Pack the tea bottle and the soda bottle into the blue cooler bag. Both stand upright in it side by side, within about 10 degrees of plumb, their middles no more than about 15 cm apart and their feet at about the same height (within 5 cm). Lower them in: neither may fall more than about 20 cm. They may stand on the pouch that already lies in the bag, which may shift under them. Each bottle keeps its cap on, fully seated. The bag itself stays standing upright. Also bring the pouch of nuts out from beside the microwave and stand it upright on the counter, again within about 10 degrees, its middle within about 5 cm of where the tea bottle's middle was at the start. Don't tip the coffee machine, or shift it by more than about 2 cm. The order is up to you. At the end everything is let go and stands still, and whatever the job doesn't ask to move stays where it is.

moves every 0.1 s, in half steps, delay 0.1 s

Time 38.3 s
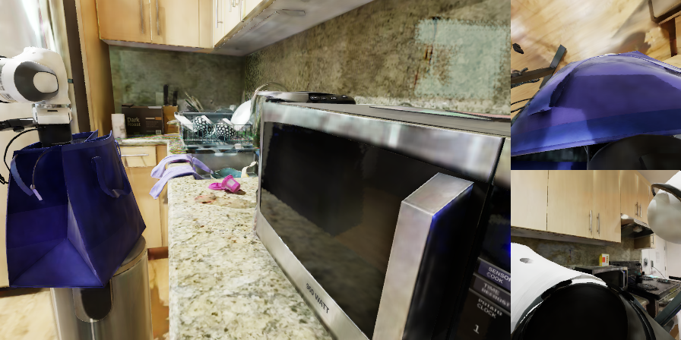C516 R369566436500600500515500599032e366448329

R510516493
R509512493
R503502497
R498496499
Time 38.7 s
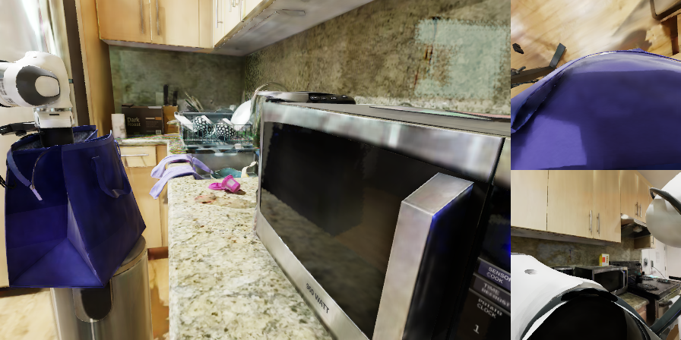C516 R371568436501600500515500599032e366449329

R498496499
R498496499
R499496498
R499496498
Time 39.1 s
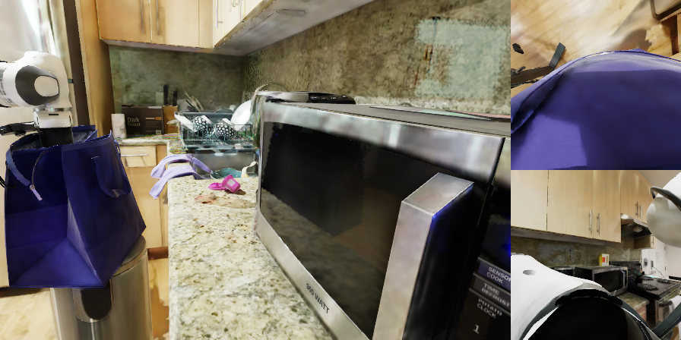C516 R371568436501600500515500599032e366448329

R499496498
R499496498
R499496498
R499496498
R499496498500500500514
R499498498500500500514
R499498498500500500514
R499500498500500500507
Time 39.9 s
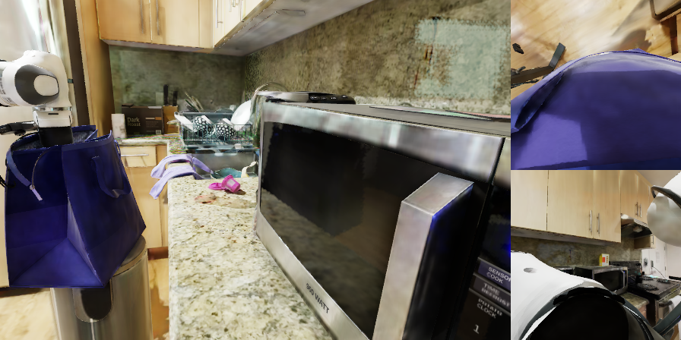C516 R371566436501600501515499599046e366448329

R500508494
R500514494
R501514496
R499510498
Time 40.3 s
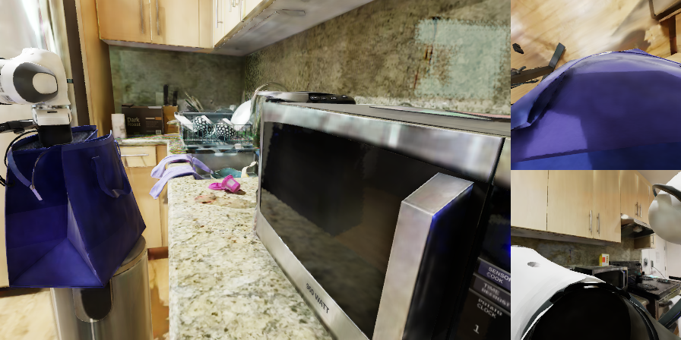C516 R371567435501600500515500599045e366448328

R501506502
R501504504
R501504504
R499492504
R499480504
R499446504
R499412504
R499376504
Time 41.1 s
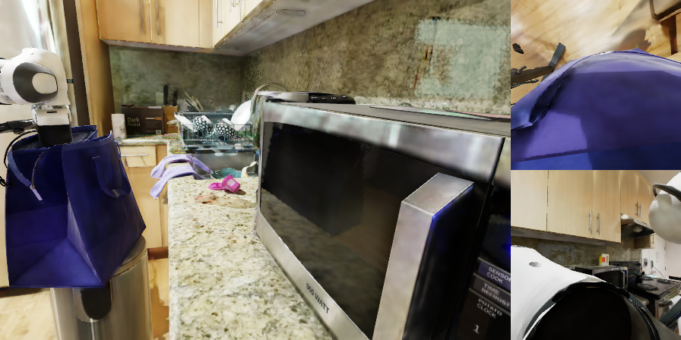C516 R371564436502600501515499599045e365446327

R499352502
R500334506
R501326510
R516342520495498504500
